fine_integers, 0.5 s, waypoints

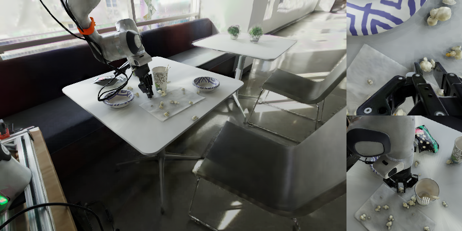R 602 174 18, 15 -19 -97, 77 64 0, 25. Camera 189 -521 463, 51 63 -59, 77 -63 -1
60187,17449,1758,12346,26417,-1558,2466

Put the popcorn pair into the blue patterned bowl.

57213,18778,8428,12533,26785,-1224,2441
